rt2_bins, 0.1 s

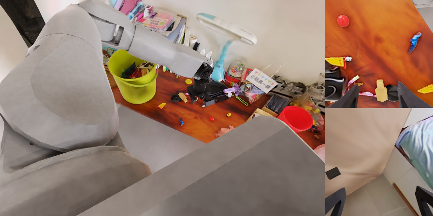R 601 -285 -113, 80 -6 -60, 2 -99 13, 89. L 450 420 147, 0 -9 -100, -100 9 0, 49. Base. Head 63 59. Camera 77 82 857, 23 46 -86, 89 -46 -1

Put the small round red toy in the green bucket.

0 128 128 128 128 128 128 2 130 123 115 129 129 128 113 128 128 128 128 128
